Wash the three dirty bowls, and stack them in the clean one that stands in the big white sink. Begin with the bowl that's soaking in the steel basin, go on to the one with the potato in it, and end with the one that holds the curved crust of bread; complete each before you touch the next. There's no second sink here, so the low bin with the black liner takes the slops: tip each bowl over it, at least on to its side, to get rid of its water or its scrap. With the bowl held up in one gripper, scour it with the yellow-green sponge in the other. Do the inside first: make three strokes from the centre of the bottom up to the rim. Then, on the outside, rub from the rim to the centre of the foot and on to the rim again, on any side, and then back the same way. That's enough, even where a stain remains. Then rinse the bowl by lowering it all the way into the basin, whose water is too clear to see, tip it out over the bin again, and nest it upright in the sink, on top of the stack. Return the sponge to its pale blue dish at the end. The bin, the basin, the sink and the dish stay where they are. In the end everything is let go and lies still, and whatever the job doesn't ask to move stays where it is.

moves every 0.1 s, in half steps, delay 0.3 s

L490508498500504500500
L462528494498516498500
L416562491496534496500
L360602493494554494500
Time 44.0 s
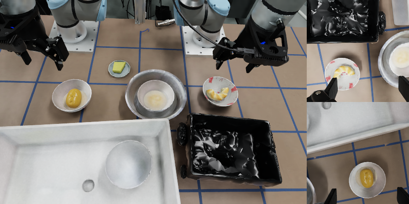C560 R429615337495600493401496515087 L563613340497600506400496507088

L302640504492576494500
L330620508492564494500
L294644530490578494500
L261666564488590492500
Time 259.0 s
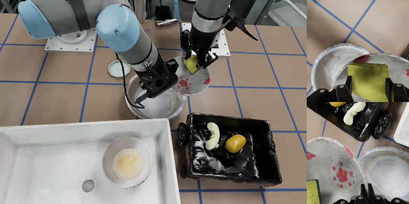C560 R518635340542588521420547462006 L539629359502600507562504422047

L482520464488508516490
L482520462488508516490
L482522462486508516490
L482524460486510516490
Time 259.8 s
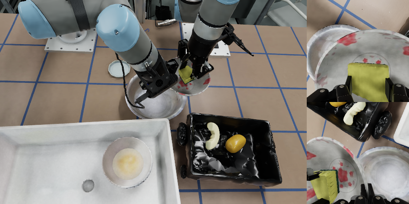C560 R518635340542588521420547462006 L534634350488599496555503417047

L482526474484512520490
L496522490492508508490
L512514506502506496490
L524510520510504484490
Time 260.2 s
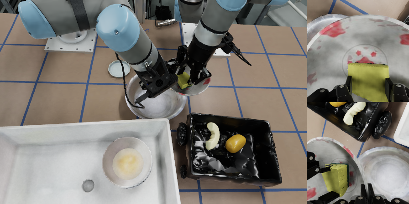C560 R518635340542588521420547462006 L532637346480598491551502414047

L524506520510502484490
L528504524512500480490
L530502526514500480490
L526502524512500482490
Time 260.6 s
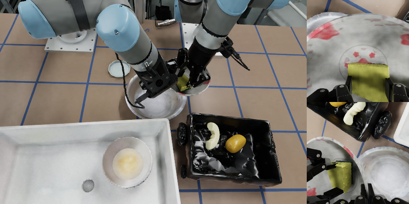C560 R518635340542588521420547462006 L532639346479597491548502413047

L528496526514500482490
L530492528514500482490
L528490524512500484490
L528484524512500484490
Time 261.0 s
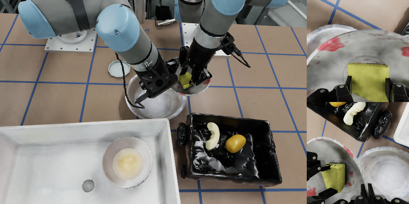C560 R518635340542588521420547462006 L535640349487599496548502413047

L526478522512500484490
L524476520510500484490
L522470520510500484490
L522466518510500484490
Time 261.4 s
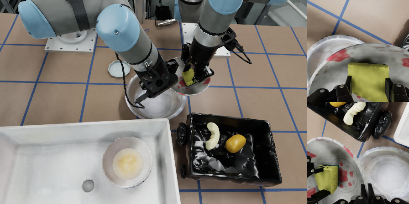C560 R518635340542588521420547462006 L539638353495600501549504413047

L522462518512500484490
L522460518512500484490
L516468514510500486490
L516466512508500488490
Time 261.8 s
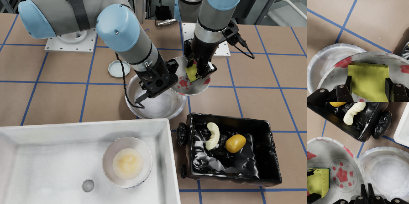C560 R518635340542588521420547462006 L541635355501600505549504413047

L514466512506500490490
L512470510504500492490
L510478508504500494490
L506484504
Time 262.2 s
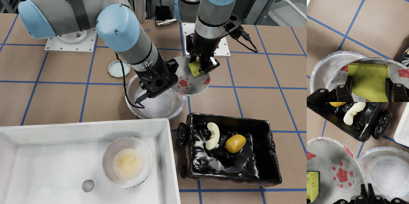C560 R518635340542588521420547462006 L543631357506599509549505413047

L504490502
L502494500
hold
hold
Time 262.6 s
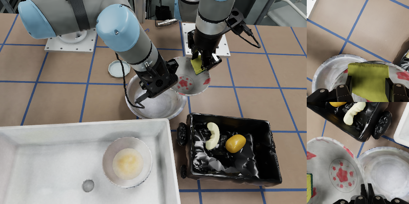C560 R518635340542588521420547462006 L545628358509599511549505413047

hold
L492506494496504506490
L482512490492508514490
L472520486488510520490
L474518488488510520490
L472520482488510520490
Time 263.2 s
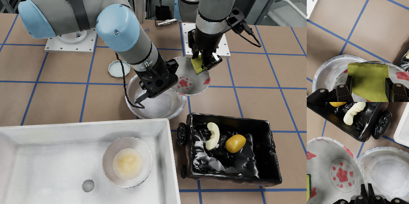C560 R518635340542588521420547462006 L544628358509599511549505413047

L472520478488510518490
L472522474488510518490
L470522470488510518490
L472520470488508518490
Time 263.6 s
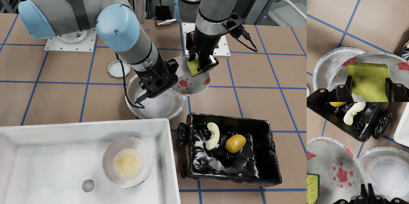C560 R518635340542588521420547462006 L541630356501600506545505411047

L472520470488508518490
L472522470490510518490
L470524468490510518490
L470524468490510520490
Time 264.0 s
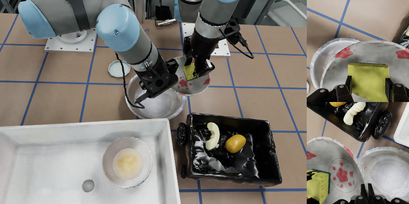C560 R518635340542588521420547462006 L537632353494600501541503409047

L472524470490510518490
L472526474488510522490
L470530476486512524490
L474528482486512524490
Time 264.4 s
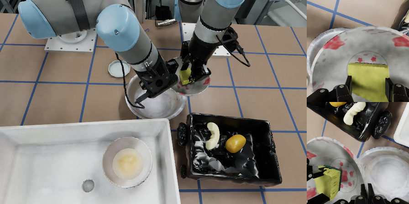C560 R518635340542588521420547462006 L534635349486599497537502407047

L492522494492510510490
L512516504500506496490
L528510514506504484490
L534508516510502478490
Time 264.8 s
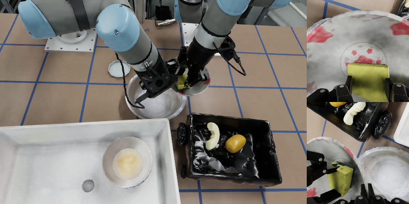C560 R518635340542588521420547462006 L530638346477597493532501405047

L538504520512500476490
L542502522512500476490
L536500518510500480490
L536496518510500480490
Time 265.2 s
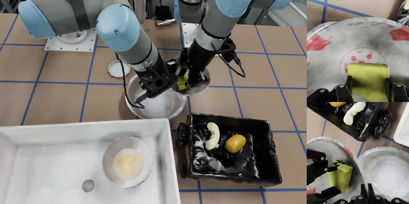C560 R518635340542588521420547462006 L533639347481598495530501405047

L536492518510500482490
L536484518510500480490
L536478520510500480490
L530476516508500482490
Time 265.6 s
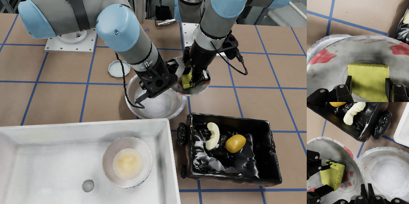C560 R518635340542588521420547462006 L537640349490600499531502405047

L528472516508500484490
L524468514508500486490
L524462514508500486490
L524460512508500486490
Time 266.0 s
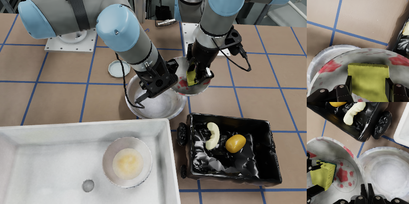C560 R518635340542588521420547462006 L541637351498600503531504405047

L524458512508500486490
L524458512508500486490
L520462510506500486490
R502492496486494504494 L516464510512494498490
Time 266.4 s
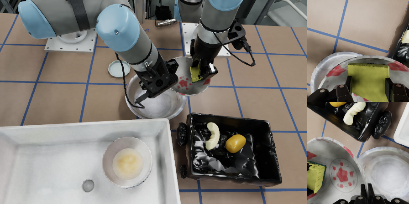C560 R518635340542588521420547462006 L544633353504600507531505405047

R504484492472488508494 L512464510518490508490
R506476490460480512494 L510466512524484516490
R506470490452476514494 L508466514528480522490
R508466492448474517494 L510468512530478526490
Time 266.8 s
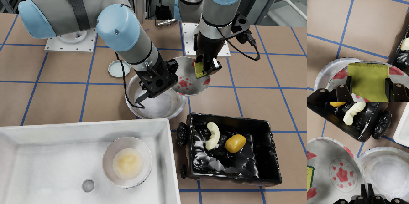C560 R518635340541589521420546461006 L547628354509599510532507405047

R508464492446474517494 L510472512532478528490
R510462494444474517494 L512476506532476528490
R510462496444472517494 L514480502532476530490
R512460498444472517494 L518482498532476528490
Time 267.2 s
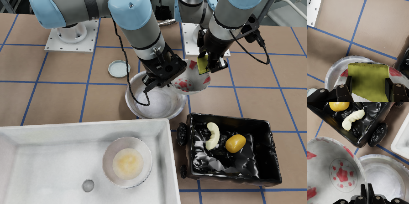C560 R519632339535594507422533446006 L548624356500598521538520410047

R512460500444472517494 L520482498532476530490
R514460502444472517494 L522482498532476528490
R514460504444474517494 L524482500532476530490
R514460506444474517494 L526482504532478528490
